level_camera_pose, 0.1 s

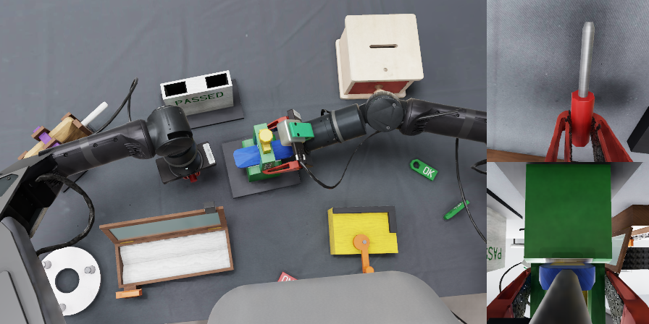R 46 809 201, -89 42 -20, 22 0 -98, 72. L -108 875 166, 4 99 -10, 94 0 35, 14. Camera 921, 0 98 22, 100 0 0
R512702300411542480522500402072 L473719292504599490594500535014

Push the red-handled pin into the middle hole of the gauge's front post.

R513702299412542480522500403030 L473719292504599490594500535000
